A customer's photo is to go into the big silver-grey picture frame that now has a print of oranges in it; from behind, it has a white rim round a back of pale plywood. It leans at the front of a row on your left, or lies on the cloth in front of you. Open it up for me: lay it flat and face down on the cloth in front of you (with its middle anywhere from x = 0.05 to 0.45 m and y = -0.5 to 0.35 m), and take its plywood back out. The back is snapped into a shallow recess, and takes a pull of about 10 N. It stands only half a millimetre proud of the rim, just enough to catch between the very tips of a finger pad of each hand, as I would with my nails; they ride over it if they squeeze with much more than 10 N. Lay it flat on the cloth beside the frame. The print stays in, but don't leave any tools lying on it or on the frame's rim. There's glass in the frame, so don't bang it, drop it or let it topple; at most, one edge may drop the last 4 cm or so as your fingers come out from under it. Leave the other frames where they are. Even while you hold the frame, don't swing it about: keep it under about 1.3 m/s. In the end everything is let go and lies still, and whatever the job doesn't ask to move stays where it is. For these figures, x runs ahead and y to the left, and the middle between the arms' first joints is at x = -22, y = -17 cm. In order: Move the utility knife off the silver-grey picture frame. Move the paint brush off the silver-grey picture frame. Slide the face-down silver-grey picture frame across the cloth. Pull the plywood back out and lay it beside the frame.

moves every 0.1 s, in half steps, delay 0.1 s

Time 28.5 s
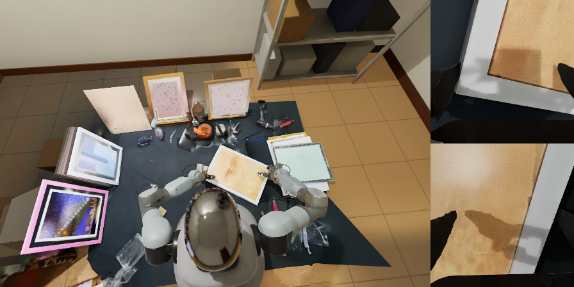C567 R593880340482596523596522482093e618732268 L484873338530594517595473484093e406754271

R467498559510482502500 L536492408488486497500
R463498566512482503500 L542492408488486495500
R459500568512482505500 L546490412488488493500
R455500562510484504500 L550490422490488494500
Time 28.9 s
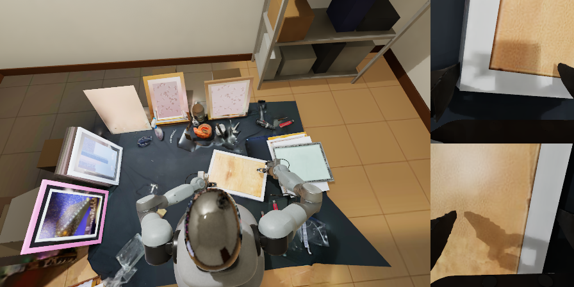C567 R592880351481594527598522495093e613734273 L485874321526596511596474497093e403756263

R453500554508486504500 L554488426490488494500
R454502544508486504500 L553488440492490494500
R456504538506486504500 L552486454494490494500
R463504518504492506500 L541486480496494494500
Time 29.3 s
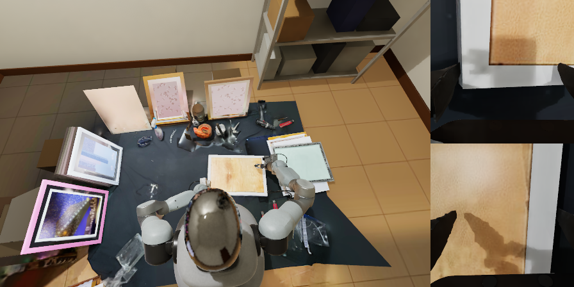C567 R588880363478593531597521507093e608737279 L490874307525596508596474508093e404759257

R468502506502496506500 L532488494498500494500
R472502495 L524490503500500494500
R472502493 L524490505500500494500
R472504493 L524490505500500494500
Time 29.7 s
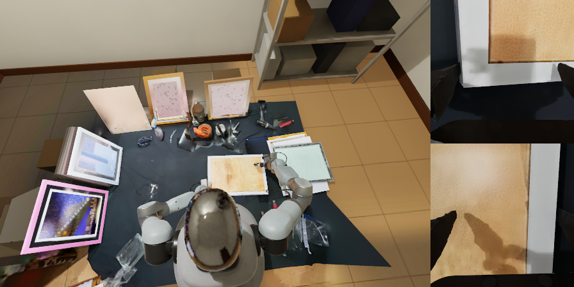C567 R587880364477592532597522508093e606738281 L491873306526596507596474508093e404760256

R472504493 L524490505500500494500
R472502495 L524490505500500494500
R472502495 L524490505500500494500
R472502495 L524490505502500494500
R472502493 L522490505
R472502495 L522490505
R472502495 L522490505
R472502495 L522490503
R474502493 L522492495502500494500
R474502493 L523494487502502494500
R474502493 L523494479
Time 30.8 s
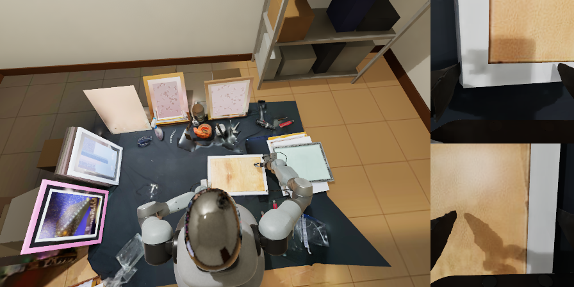C567 R587880364477592532597522508093e606738281 L491873306526596508596473508093e404760255

R474502491 L525494473
R478502491 L521494475
R480502493 L515496483498500498500
R490500494 L505494488
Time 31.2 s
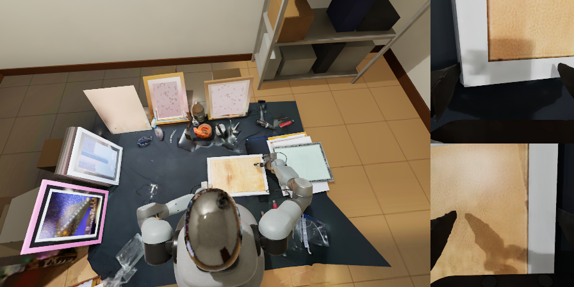C567 R587879364476592532597522508093e607737281 L493873302527596508596472508093e403760254

R500496496498498502500 L496494492
R504482498 L492482494
R508468500 L488472495
R502460490494500494500 L489462514500498504500
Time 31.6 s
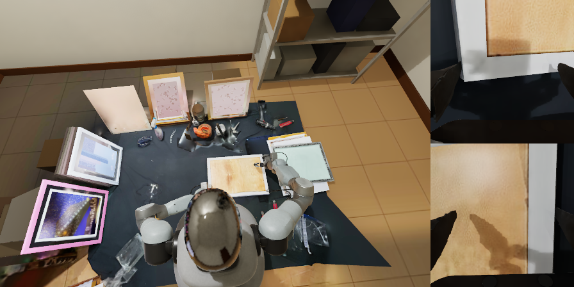C567 R586877364475592531597523509093e608736280 L493871300528596507595471508093e402759254

R495458478488498489500 L492458532498498506500
R479472473486496491500 L501474568498500508500
R479492475486496491500 L500496592497500512500e548510546
R485504469484498489500 L495510602495500516500e561510557
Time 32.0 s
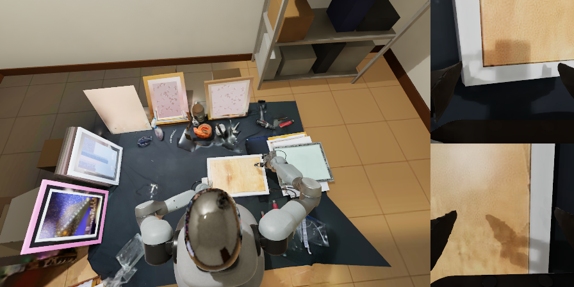C567 R586872358482596522598517508093e613730280 L494864311524597505597476507093e405758260

R485506469485498487500e493490524 L489514600493498516500
R483506469484496489500e489488527 L487514603495498516500
R485506469485494487500 L485516601495498516500
R489506469485496487500 L485516595495498516500
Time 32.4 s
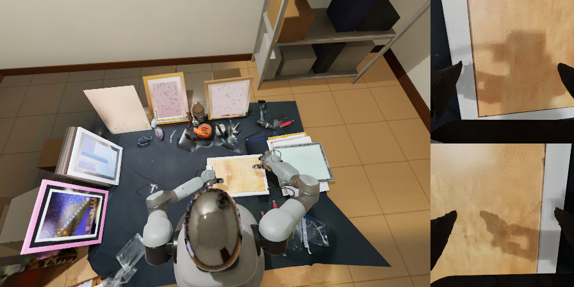C567 R583873352489599512599510508093e611729283 L496866328516599501598484507093e417759271

R485506471486498489500 L485514595495498518500e574470582
R489504477488498491500 L482512577495496516500e565464573
R493504482490498494500e487484529 L479510565497498512500
R498502492496498496500e491482528 L476512531498498508500
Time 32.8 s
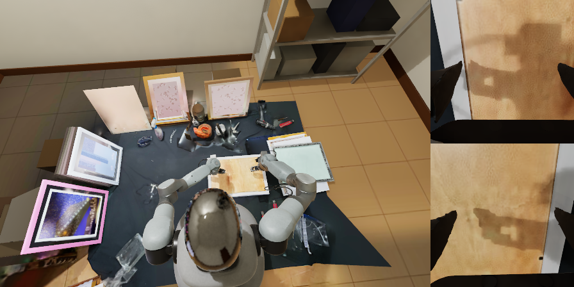C567 R581874346495600502599505509093e609730286 L498867344508600498599492508093e431754285

R510500500 L481508511
R508500498 L486506499
R506500500 L488504499
R506500500 L490504500
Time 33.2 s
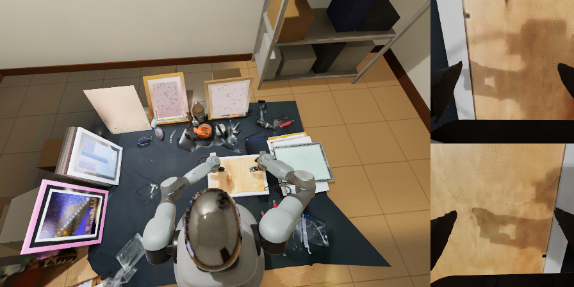C567 R580875346496600501599503510093e608728289 L496868347507600497599494508093e434753287

R506500500 L490504500
R506500500 L492502500
R504500500 L496502500
hold
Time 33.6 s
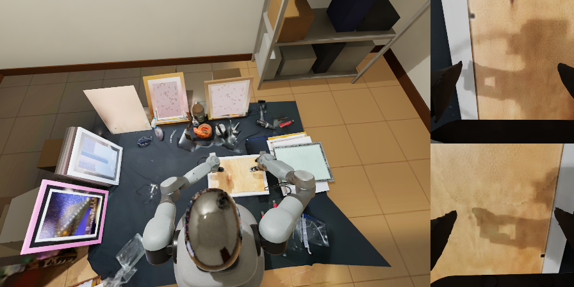C567 R581875346497600501599503510093e608728289 L495868347506600497599494509093e434753287

hold
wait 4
R502506500 L500506500
R506512498 L500512498
R504518496 L498516498
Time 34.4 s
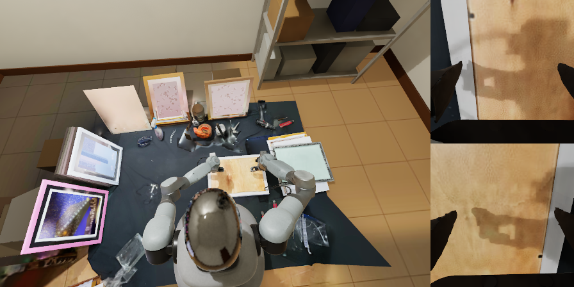C567 R582875347497600502599503510093e607728289 L495870347506600497599494509093e435753287

R500520492e485498519 L498516498e505488516
R498516490e487492521 L498512496e501484518
R500508492 L494506500
R496506490 L498504496
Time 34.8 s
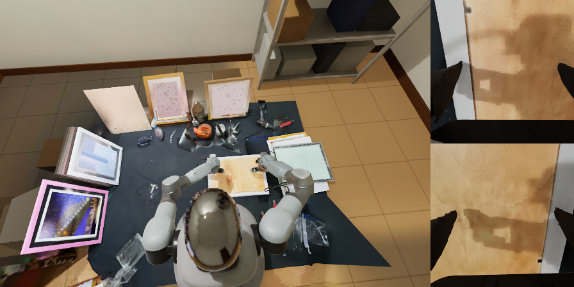C567 R583878345497600502599503510093e606728291 L495872346506600497599494509093e435752289

R495506488 L500504494
R497508482e498492510 L500506490
R499508482e495488514 L500504490e496490510
R497506486 L500504490e495488512
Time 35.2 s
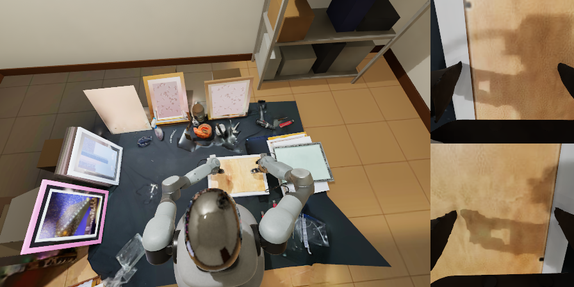C567 R584879343497600502600502509093e606727292 L495873345506600498599495510093e435752289

R493506486 L501506488
R491506488 L501506488
R491506488 L501506488
R491506488 L501506488
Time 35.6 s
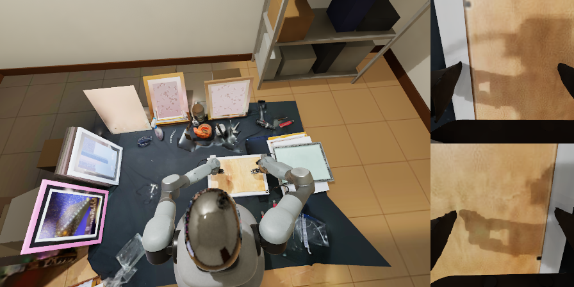C567 R584879343498600502600502510093e606726292 L495873345505600498599495509093e435750290

R491506488 L501506488
R491506488 L501506488
R493506488 L501506488
R493506488 L501506488
R493506488 L501506488
R493506488 L501506488
R493506488 L501506488
R493506488 L501506488
R493506488 L501506488
R493506488 L501506488
R494500492 L501506488
R498496496 L501506488
R496494498 L501506488
R496492504 L501506488
R490494506e491486520 L501506488
R488496503e489486521 L501506488e500492510
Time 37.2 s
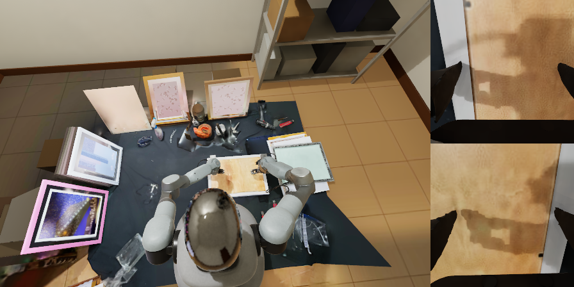C567 R583879342497600501600503510093e606725293 L495873345505600498599495509093e435750290

R490500504 L501506488e499490512
R492504502 L501506488
R496504504 L501506488
R498504502 L501506488
